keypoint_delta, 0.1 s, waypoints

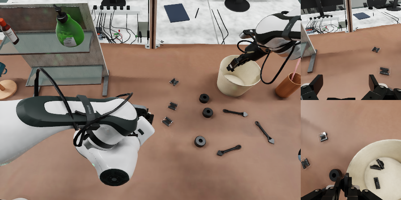R 393 694 616, -39 91 13, 82 29 49, 16. L -53 667 374, 9 52 85, 99 6 -15, 87. Camera 887, 0 85 53, 100 -1 0

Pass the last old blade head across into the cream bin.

R531511511528512514503500499 L514533482498464520506468514
